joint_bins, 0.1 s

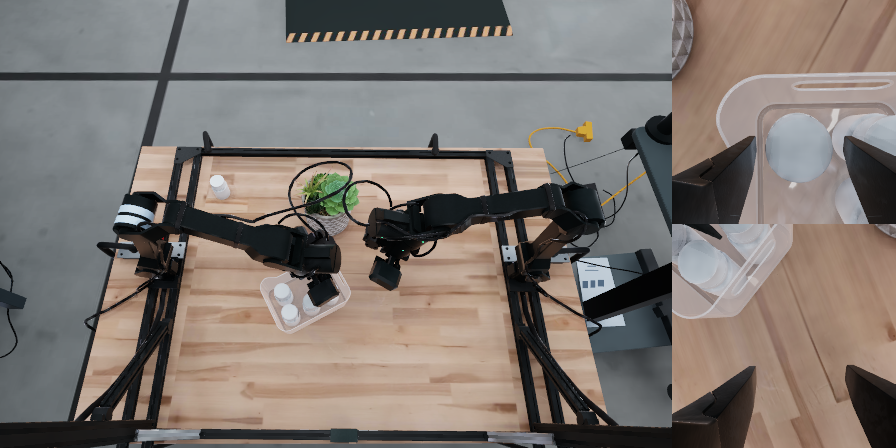R joints 1 97 76 -50 -1 24, -9 -85 138, -2 36 -93, 92 -36 -16, 47. L joints -5 107 75 -42 -11 -33, -18 59 86, 18 -33 -93, -88 -47 0, 46. Camera -339 25 1046, 42 -1 -91, 1 -100 1

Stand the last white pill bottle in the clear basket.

128 128 128 128 128 128 148 128 127 130 125 128 128 146
